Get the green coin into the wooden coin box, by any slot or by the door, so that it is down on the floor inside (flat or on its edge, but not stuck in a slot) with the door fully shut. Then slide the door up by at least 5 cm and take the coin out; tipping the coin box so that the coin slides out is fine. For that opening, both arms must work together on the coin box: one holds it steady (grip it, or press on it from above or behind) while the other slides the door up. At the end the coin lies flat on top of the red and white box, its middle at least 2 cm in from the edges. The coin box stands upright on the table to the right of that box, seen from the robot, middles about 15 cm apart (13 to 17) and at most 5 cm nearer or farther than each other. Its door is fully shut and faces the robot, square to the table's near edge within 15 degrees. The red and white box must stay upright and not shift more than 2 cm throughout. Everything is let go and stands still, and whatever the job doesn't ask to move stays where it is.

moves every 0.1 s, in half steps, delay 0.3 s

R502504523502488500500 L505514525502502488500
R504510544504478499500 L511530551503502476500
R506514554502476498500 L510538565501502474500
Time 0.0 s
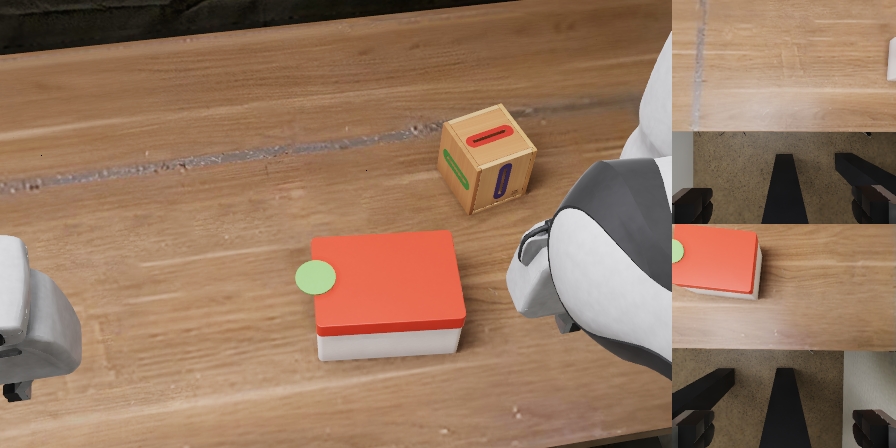C554 R556647334500600497598500519079e577559224 L433641313499600503598501518078e454559198

R506514552502476498500 L514536564501502476495
R506508552504474499500 L521528559505502474495
R507510550504476499500 L520530555505502474500
R507514550504476499500 L520536557503502474500
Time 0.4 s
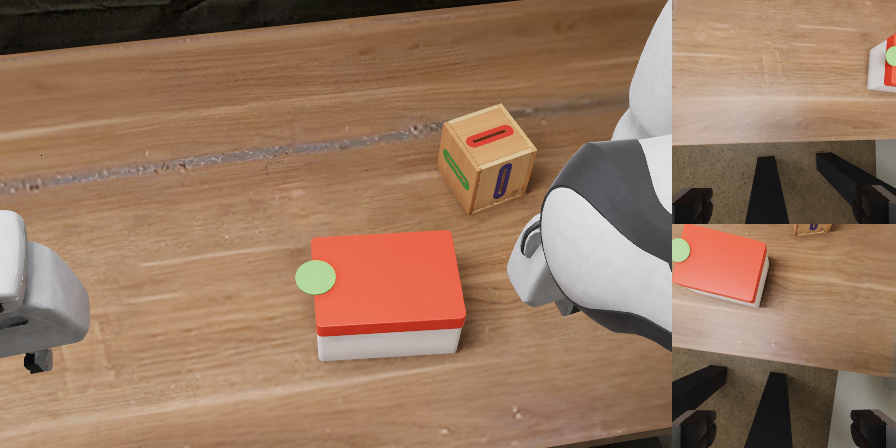C554 R556649343502600499594499535078e577556232 L435648324515599504597484516074e449555211

R506514552504476499500 L528534558503504472500
R505512550504478499500 L526534556503502474500
R505514550503476496500 L526534554503502474496
R504514552505474497500 L530534555503502472500
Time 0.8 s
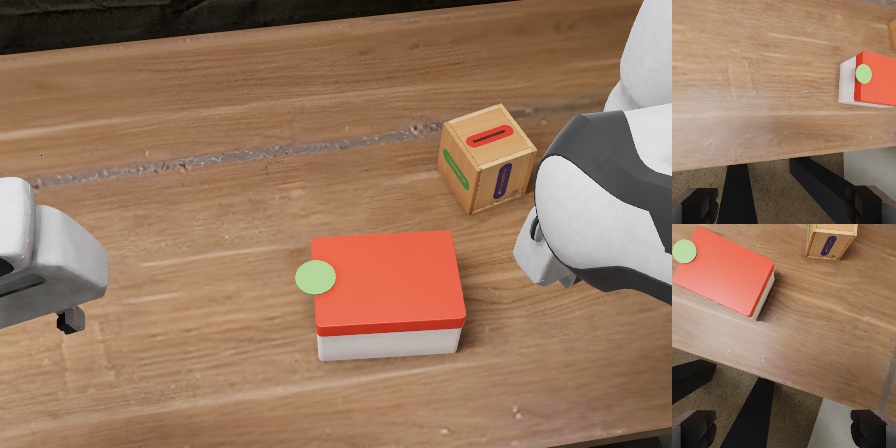C554 R558651353502600504585496552078e576553243 L440655335534594506593465514072e445553227

R507514550504476499500 L531534553503502474500
R507516550504476499500 L533536551503502476500
R507516550502474498500 L537532550503502474500
R505516550502476498500 L534532547503502474500
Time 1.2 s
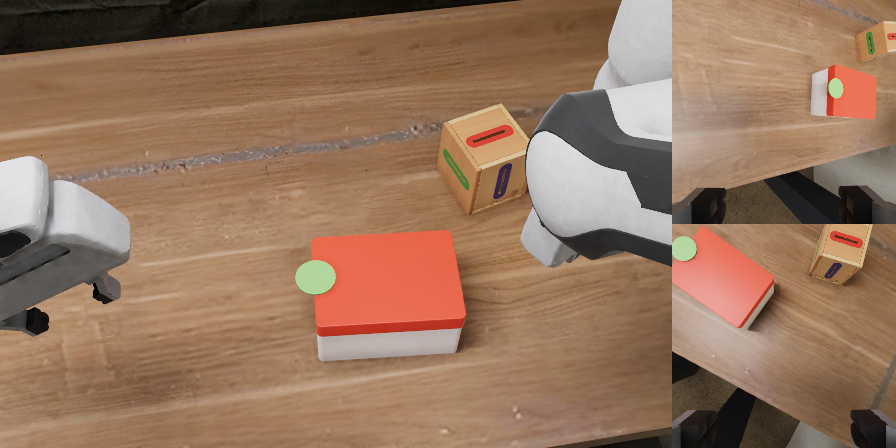C554 R559654363503600507574493566078e574553253 L446662345551586507585449512066e444554243

R505516550504478499500 L534534547503502474496
R504516552504476499500 L540534546503504472500
R505516548504476501500 L538534544505502474500
R507518550502476500500 L538536544503502474505
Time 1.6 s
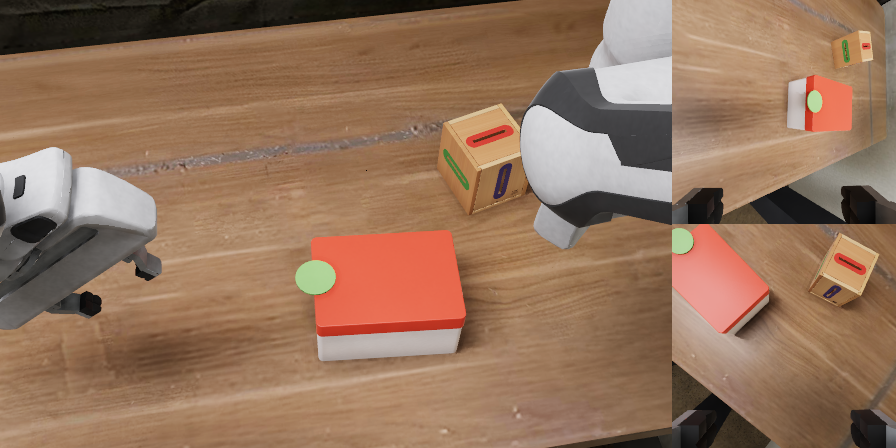C554 R560657372503600509563491577078e572553262 L453668353564577508576436510066e445557257

R505516550504474499500 L543534543503502472500
R503518549504476499500 L543532541503502474500
R503520549504476499500 L544536539504502476500
R505518548504476499500 L545532533503502474500
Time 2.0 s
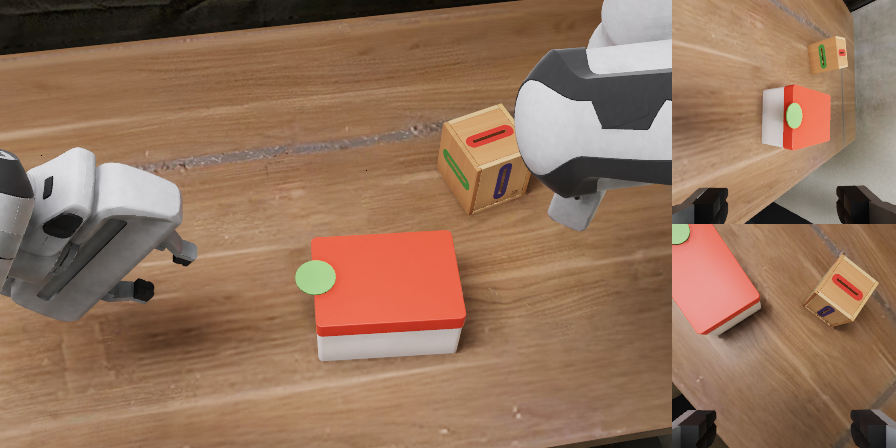C554 R561660383502599513545488589078e570555272 L463675363579560508560420507061e446564272

R506516546504478499500 L541530532503502476500
R505512527502488500500 L525522521503500486500
R504510523500490500500 L522512514502500490500
R502508523502488500500 L523510508502500490500
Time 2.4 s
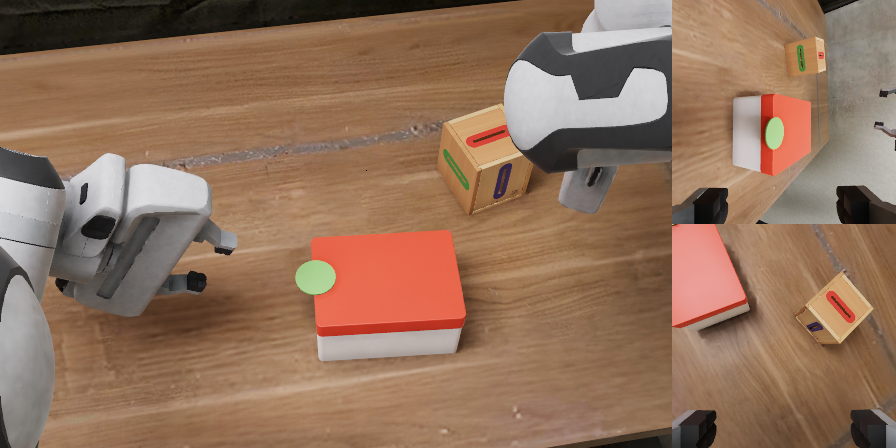C554 R561664392500599516529484595078e568557280 L472683369589546507545411505061e446572282

R501510525502488500500 L524518511500500490500
R503510519502490500500 L519518510501500494500
R501506515500494500500 L515510509501502494500
R501504515500494500500 L513506507
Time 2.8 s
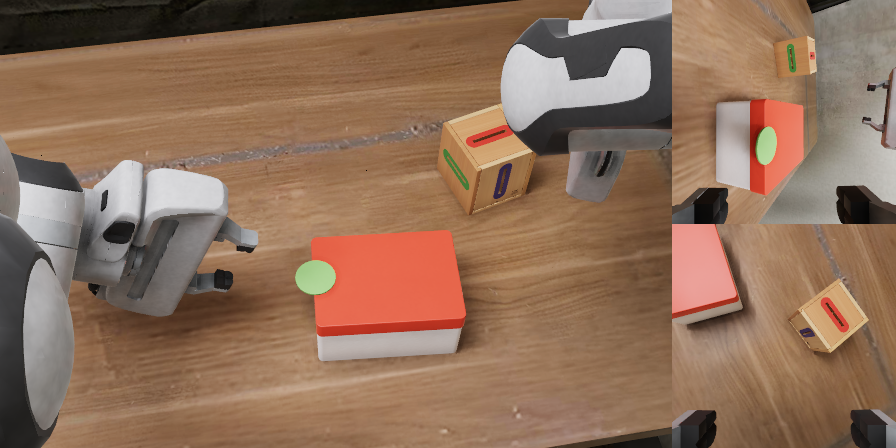C554 R562666396499599517521483596078e567559285 L477685371591540508539408504061e446576287

R502506513500494500500 L511510506501500494500
R502506513502494500500 L511510506
R502506513 L511508504501500494500
R502506511500496500500 L509506506
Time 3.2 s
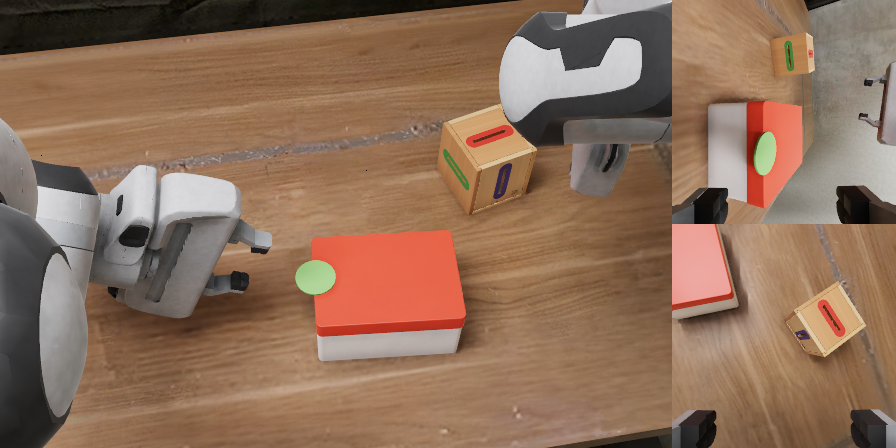C554 R562667399498598517516483597078e567560287 L480687372593537507537407503061e446578290

R501504506 L503504505
L500504502
hold
hold
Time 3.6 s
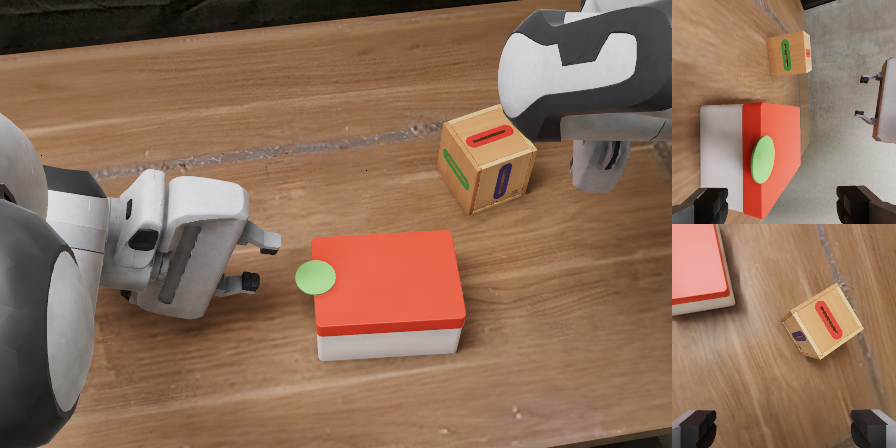C554 R562668401498598518514482598078e566561289 L482688373594534507534406502061e446580291

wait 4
R502502531502486498500 L516508503
R505504560507470497500 L533516506
R506506554504480499500 L531516506
R506516546504480501500 L529516508
R502518551504470499500 L529514508498498500500
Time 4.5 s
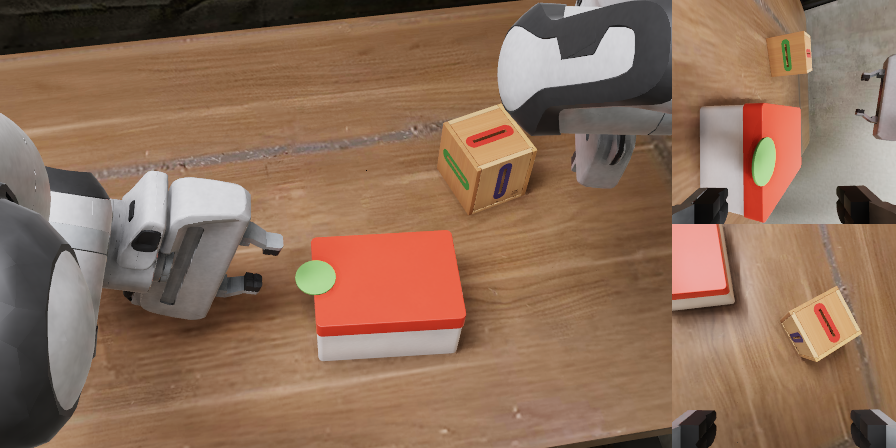C554 R562667404497598519506481598078e566562291 L484689373594534507534406502061e446581292

R503516547504478501500 L526514505
R508528546502478498500 L522512504
R501528547504470499500 L514504503
R502522541504480499500 L512504502
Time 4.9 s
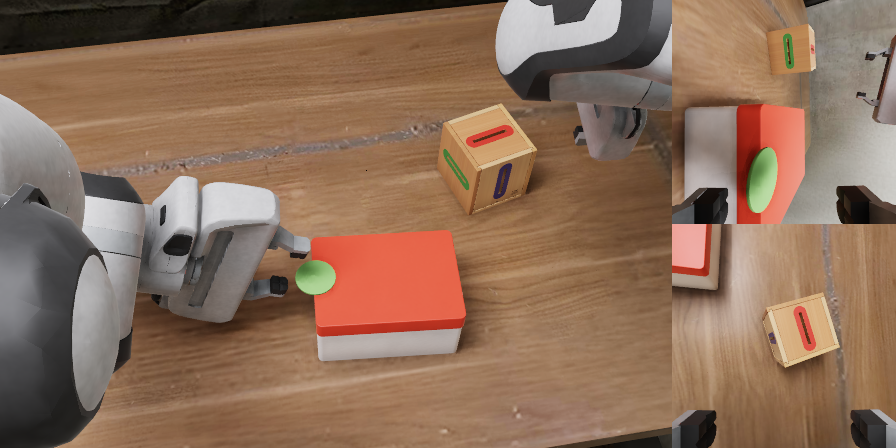C554 R564672416494598521487478597078e567568301 L492693374594534507534406504061e448583294

R506534542504478499500 L510504502
R502534543507470497500 L504502503
R503530537504480501500
R507516518502494500500 L500502500500500500460
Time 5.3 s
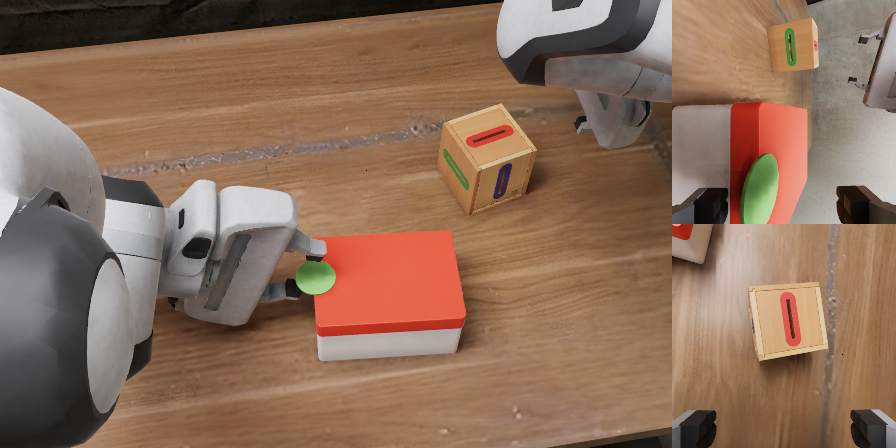C554 R565677423492597522471476593078e568574308 L494694375594534508534406504061e449584294

R496494499 L500500500500500500460
R494490497 L500500500500500500460
L500500500500500500475
hold
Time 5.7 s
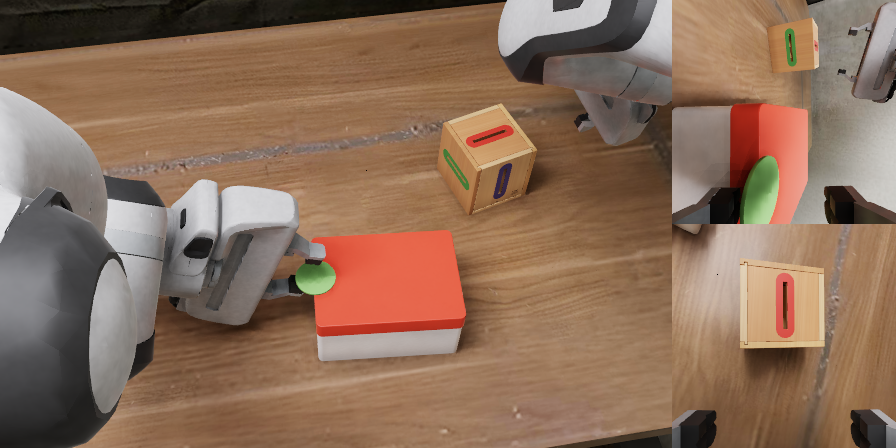C554 R565681429489597524460474588078e570578313 L494694375594534508534406503025e449584295

hold
hold
hold
L500470500
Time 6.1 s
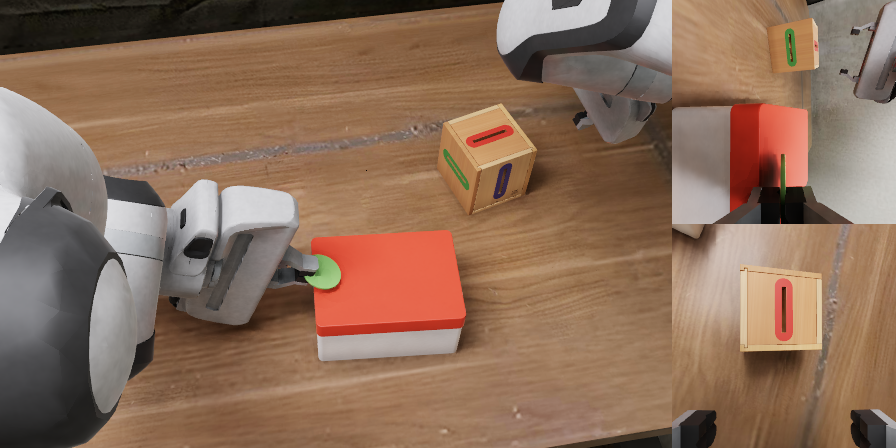C554 R565681429489597523460474588078e570578313 L494694375594534508534406503003e449583294

L500444500
L500448498
L499462494
L499474496
L500464500
L498464498
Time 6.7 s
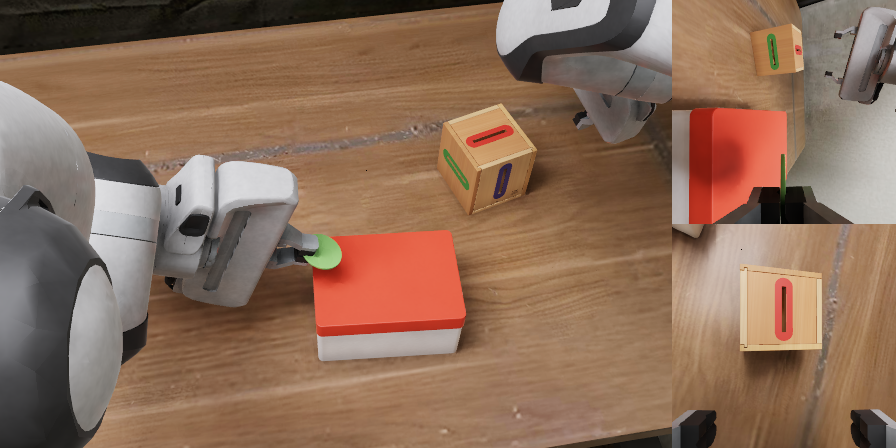C554 R565681429489597524460474588078e570578313 L494685375594534508534406503003e449578290

L499478496
L499484496
L499484496
L499484496
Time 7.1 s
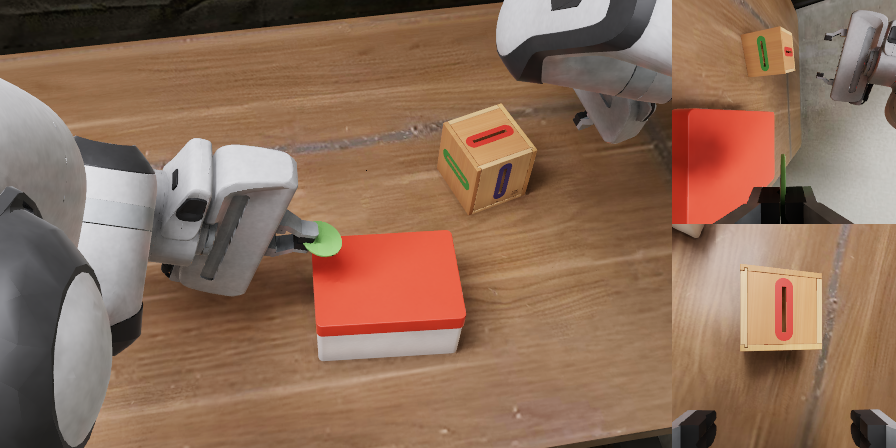C554 R565681429489597524460474588078e570578313 L494679375594534508534406503003e449576287

L498482498
L498482498
L498488498
L499496496
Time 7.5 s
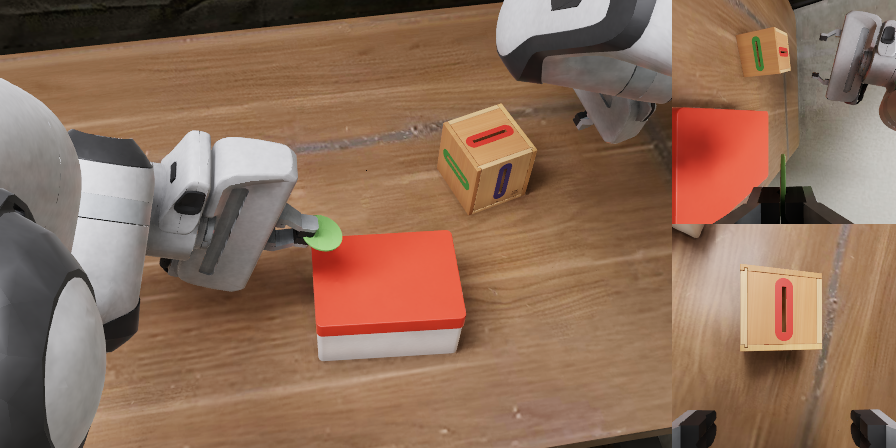C554 R565681429489597524460474588078e570578313 L494676375594534508534406503003e449574286

hold
hold
hold
hold
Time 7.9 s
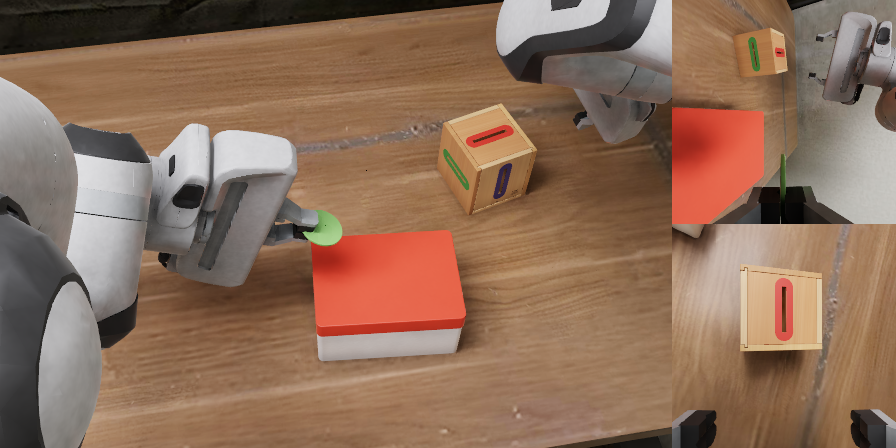C554 R565681429489597524460474588078e570578313 L494674375594534508534406503003e450574285

L514492513488492500498
L529488530474482499498
L543490541470476498498
L545496541472476499498
L537502540472476499498
L537502542469478500498
L539502540469478500498
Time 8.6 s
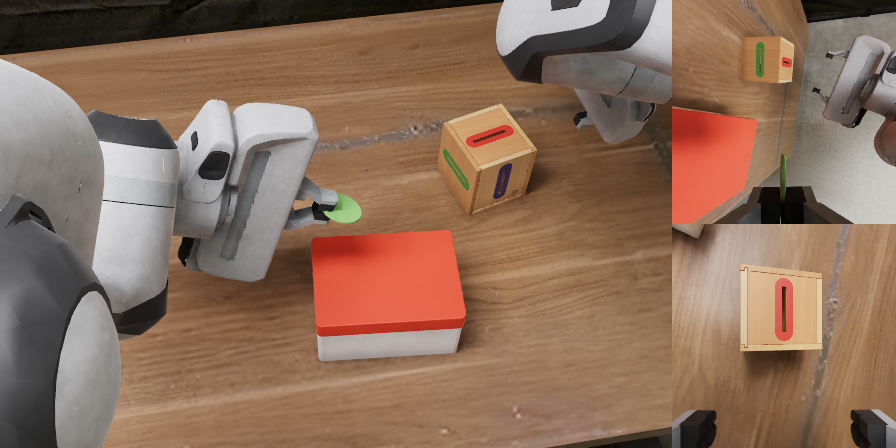C554 R565681429489597524460474588078e570578313 L500672380593535514531408524003e452574285

L541504540472478499498
L539506540472476499498
L539506542470476498498
L541506542470478498498
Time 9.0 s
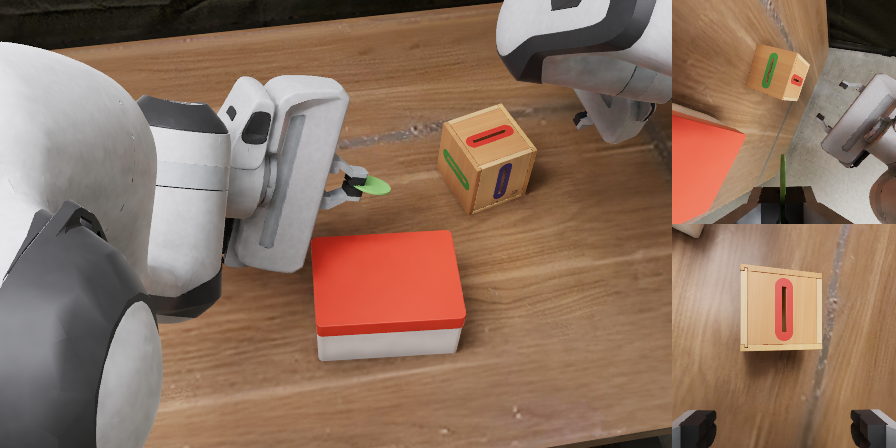C554 R565681429489597524460474588078e570578313 L507672388590538520524416549003e455576287

L541508540472478499498
L537510540471476501498
L539510540469476500498
L539508540470478498498
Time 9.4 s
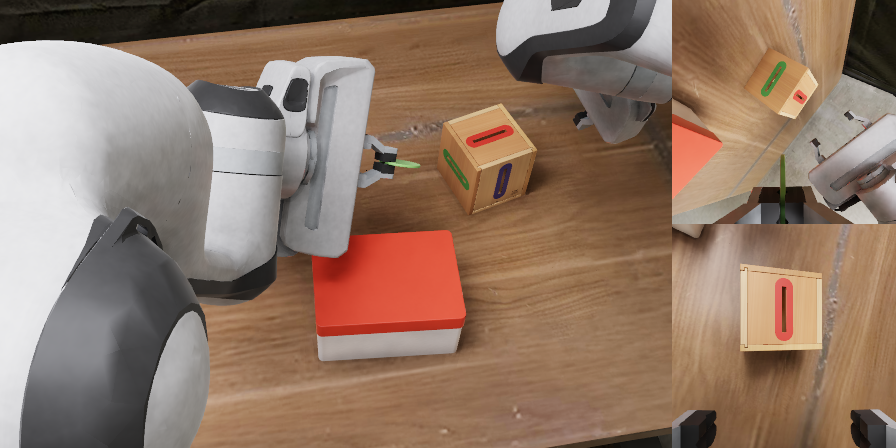C554 R565681429489597524460474588078e570578313 L515673396587542526513429569003e460580290

L539512542470478498498
L537514542471478501498
L539512540471478501498
L540514538469478500498
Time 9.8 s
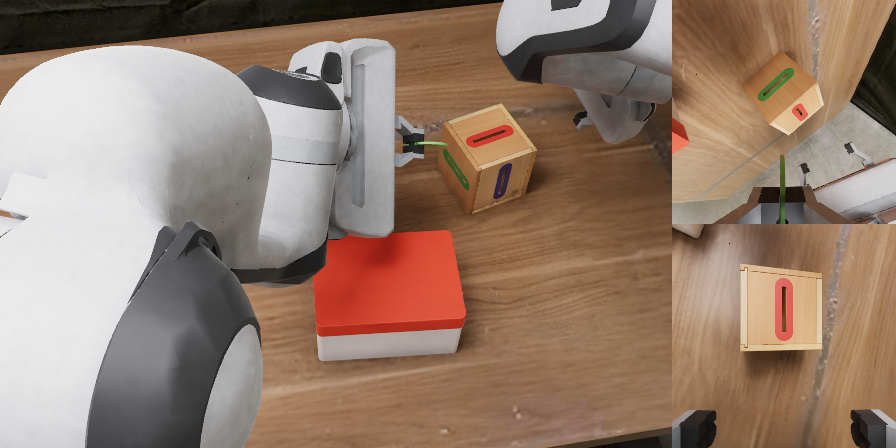C554 R565681429489597524460474588078e570578313 L524676404582548531497449586003e466586293

L537514540470478498498
L535516541469478500498
L537518540471478501498
L536518537471478501498
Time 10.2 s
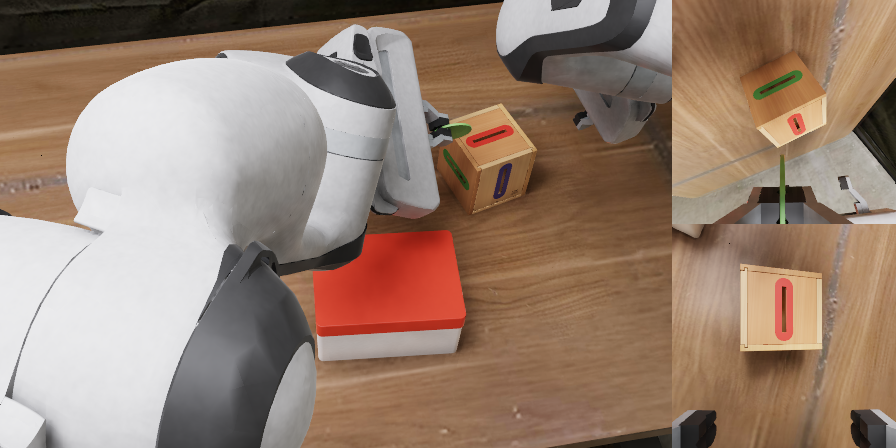C554 R565681429489597524460474588078e570578313 L532678412577555532482470594003e472593297

L532518533476480499498
L522514524482486501498
L517512519488490500498
L513512517492494500498
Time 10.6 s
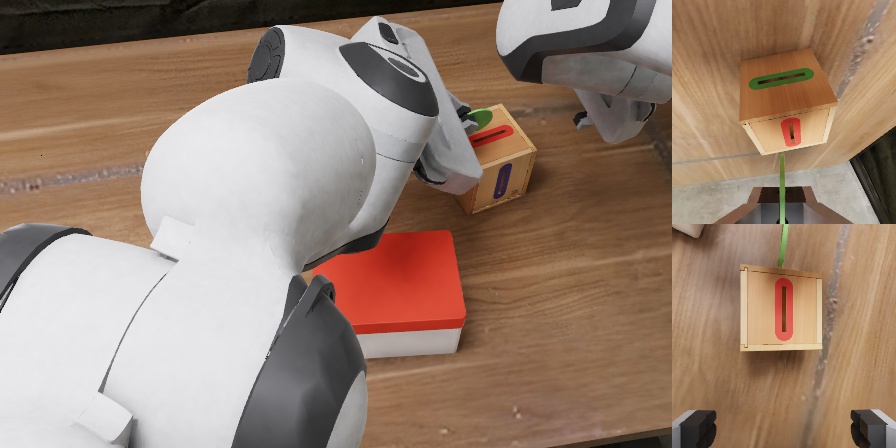C554 R565681429489597524460474588078e570578313 L539682419573561532467489594003e477602299

L513512515494496501498
L512512512494496499498
L510508510494496499498
L510508510496496501498
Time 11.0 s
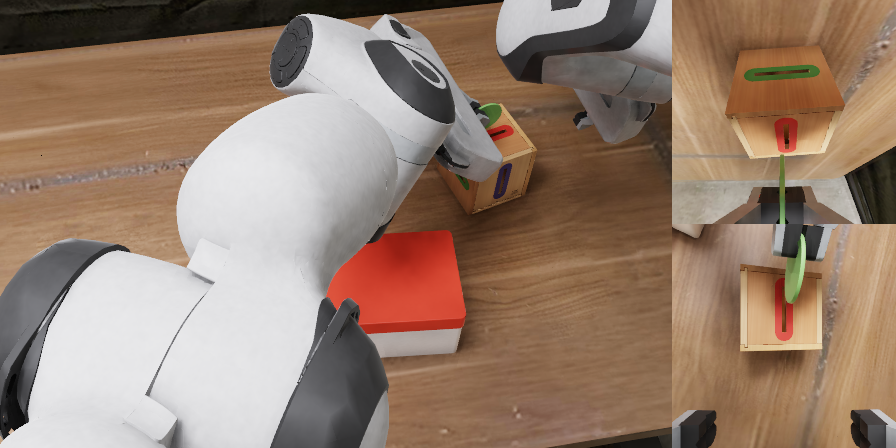C554 R565681429489597524460474588078e570578313 L542684422571563531462496593003e480608301

L510508510496496501498
L512508510496496499498
L505506507
L501502504
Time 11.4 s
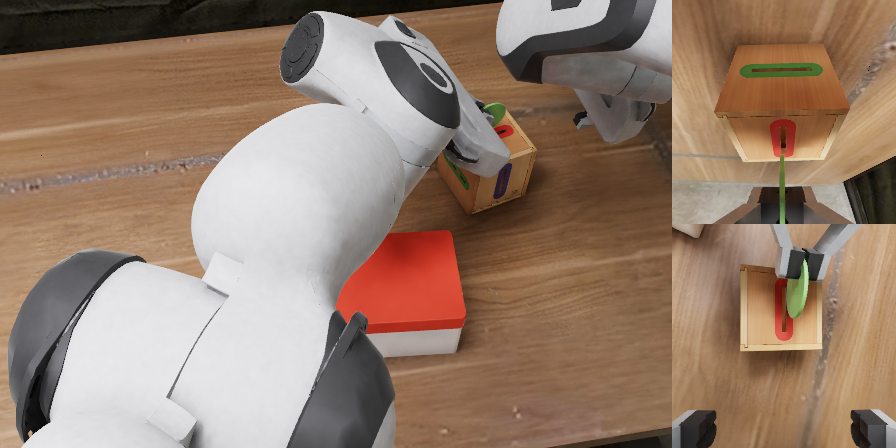C554 R565681429489597524460474588078e570578313 L544685423570564531460499592003e481612302

hold
hold
hold
hold
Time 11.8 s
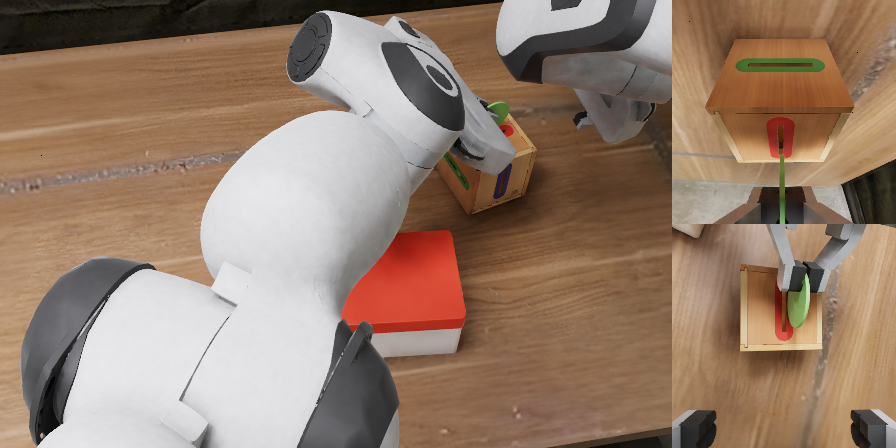C554 R565681429489597524460474588078e570578313 L544686424570564531459500591003e482615302

R491516494497500507500 L502504498500502500498
R483532491493500513500 L504508499500504500498
R478540490492498519500 L502514500
R479536494492498519500 L500514502
R486518499496498511500 L500508502
R485514501496500509500 L502506500
R482516499496500511500 L502508500
